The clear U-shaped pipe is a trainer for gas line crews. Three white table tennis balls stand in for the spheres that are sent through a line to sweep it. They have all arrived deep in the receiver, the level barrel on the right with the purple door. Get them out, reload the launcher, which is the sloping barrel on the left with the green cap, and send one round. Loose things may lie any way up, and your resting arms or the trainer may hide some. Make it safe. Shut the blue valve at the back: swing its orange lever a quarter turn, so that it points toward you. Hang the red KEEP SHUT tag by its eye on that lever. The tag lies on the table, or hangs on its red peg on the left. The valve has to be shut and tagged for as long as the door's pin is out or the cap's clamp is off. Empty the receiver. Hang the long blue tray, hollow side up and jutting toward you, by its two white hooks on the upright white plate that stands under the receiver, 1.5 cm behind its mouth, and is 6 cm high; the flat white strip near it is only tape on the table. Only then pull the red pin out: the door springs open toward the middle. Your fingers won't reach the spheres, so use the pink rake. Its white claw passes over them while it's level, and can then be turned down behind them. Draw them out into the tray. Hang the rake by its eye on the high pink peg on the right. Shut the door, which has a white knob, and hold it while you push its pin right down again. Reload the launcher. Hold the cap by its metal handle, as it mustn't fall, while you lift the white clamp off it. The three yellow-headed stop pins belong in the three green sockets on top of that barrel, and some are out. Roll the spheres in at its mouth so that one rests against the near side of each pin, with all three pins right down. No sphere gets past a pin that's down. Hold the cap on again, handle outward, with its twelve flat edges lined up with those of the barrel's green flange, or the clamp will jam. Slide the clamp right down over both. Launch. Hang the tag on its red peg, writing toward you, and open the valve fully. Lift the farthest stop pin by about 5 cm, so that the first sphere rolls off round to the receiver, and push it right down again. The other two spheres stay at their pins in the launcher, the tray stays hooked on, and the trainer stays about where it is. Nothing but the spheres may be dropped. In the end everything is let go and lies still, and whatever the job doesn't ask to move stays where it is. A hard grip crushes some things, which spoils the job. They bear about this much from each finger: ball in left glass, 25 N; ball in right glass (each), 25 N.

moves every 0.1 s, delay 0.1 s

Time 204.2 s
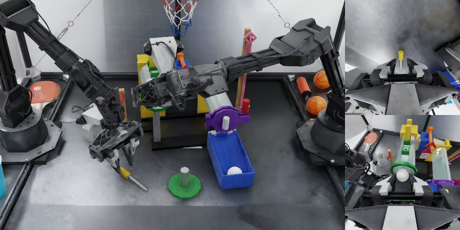C536 R487630447478564573596501528038 L464679431515598486568500573036

R499498511 L492517501501501503500
R500497510 L492514501501501503500
R500496507 L492510501501500503500
R500496506 L491508501
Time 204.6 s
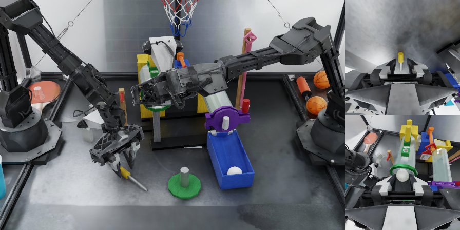C536 R487631449478564573596501528038 L465682430515598486569500573036

R500500504 L493507501501500502484
R500503504500500499500 L494505501501501502484
R500503504 L495505501501500502491
R500501504500500500514 L494506501501500502478
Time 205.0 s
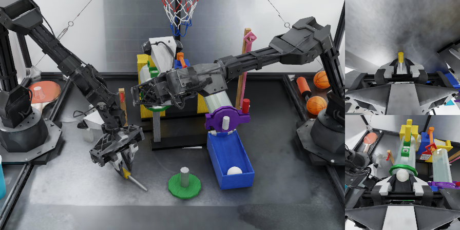C536 R487631449478564573596501528038 L465682430515598486569499573021

R500501504500501500507 L494505501501500502479
R500500504 L494505501501500502485
R500498504 L494505501501500502485
R500498504 L494505501500500502485
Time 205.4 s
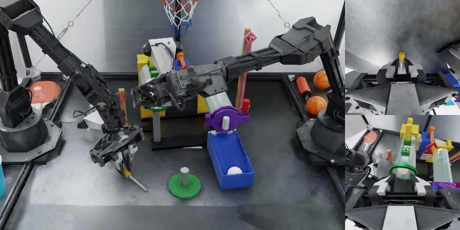C536 R487632449478564573596500529045 L465682430516598487569499572016

R500498504 L494505501
R500499504 L494505501
R500499504 L494505502
R500499504 L494505502
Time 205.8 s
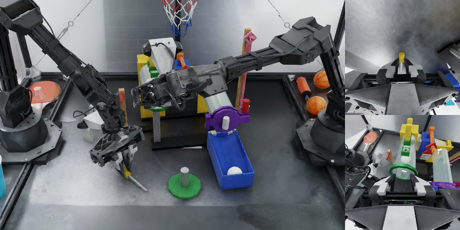C536 R487632449478564573596500528045 L465682430515598486569499572016

R500499504 L494505502
R500499504 L494505502
R500499503 L494505502
R500499503 L495505502
R500499503 L495505502
R500499503 L495505502
R500499503 L495505502
R500499503 L496504502
R500499503 L496504502
R500499502 L496504502
R500499502 L495505502
R500499502 L495505502
R500499502 L496504502
R500499502 L496504502
R501497492 L496504502501500502515
R502495482 L495505502501500502515
R514497474497499499500 L495505502501500501512
R524504468494497498500 L495504502
R525505467493495497500 L496504502
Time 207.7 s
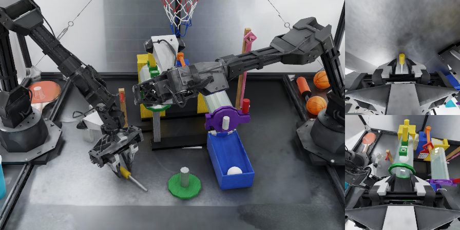C536 R491630446480567572597501526044 L464683430514598487569500572030

R530507472490495498500 L497503502500499502500
R535512478488495497500 L497503501
R538514482486496497500 L497503502
R539518480485497496500 L498501501
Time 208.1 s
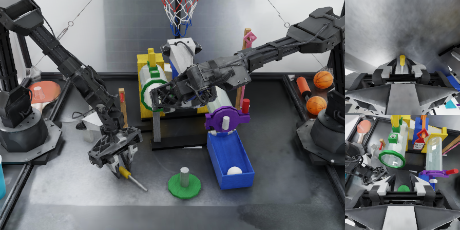C536 R502632441480576561596502528044 L463684431514598487569500572030

R539521477484497495500 L498501502
R535520476485498495500 L498501502
R534523475485499495500 L498501502
R534525473485500495500 L498501502
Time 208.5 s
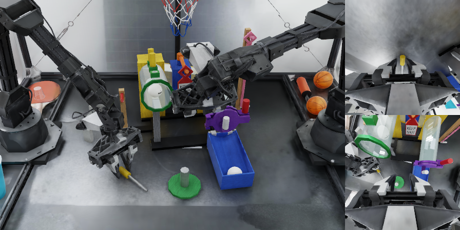C536 R513637437483586548596503527044 L463684431514598487569500572030

R531525474486500495500 L498501502
R531526473486501495500 L499501501
R532528472486502495500
R532528471487503494500
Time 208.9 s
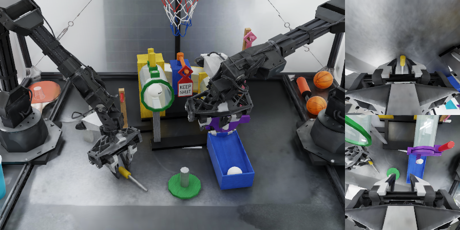C536 R523643431488594533597504523044 L463684431513598487569500572030

R533528471487503494500
R534527473488503494500
R531525477490503495500
R527522479492502496500
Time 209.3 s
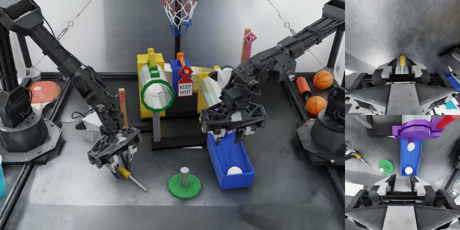C536 R533651424495598518599503515044 L463684431513598487569500572030

R519516484495501497500
R513517489497499497500 L500501501501500500470
R510519492499499497500 L501500500500500500470
R509521493499499497500 L500500500500500500483
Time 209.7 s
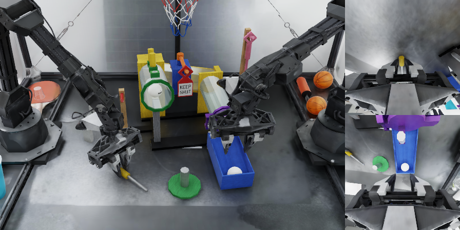C536 R537654422496599513599503513044 L463684431513598487569500572017

R508520494500499497500 L500500500500500500484
R508520494500499497500 L500500500500500500484
R508520495500499497500
R508520495500499496500
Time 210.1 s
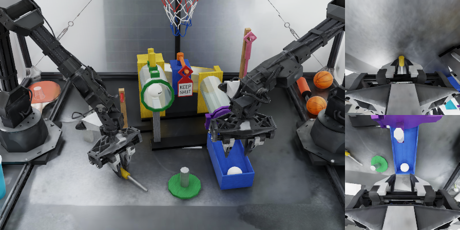C536 R537657421495599512599504513044 L463684431513598487569500573017

R508521495500499496500
R508519495500499496500
R507516496501499496500
R507514496501499496500
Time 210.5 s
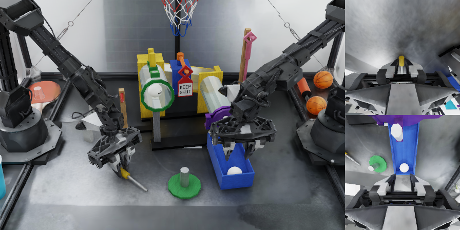C536 R538659421495599511599504513044 L463684431513598487569500573017

R507513496501499496500
R507513496501499496500
R507513496501499496500
R507513496501499496500
R507513496501499496500
R505509496
R503505496
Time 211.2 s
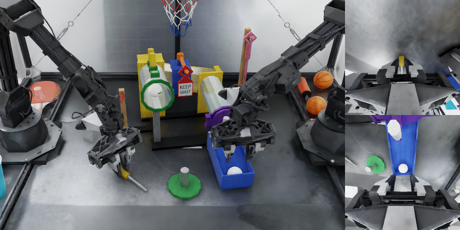C536 R539662421498599512599501513044 L463684431513598487569500573017

R502503497
R502502498
R502502498
R501502498
R501502498
R501501498
R501501498
R501501498
R501501498
R501501498
R501501498
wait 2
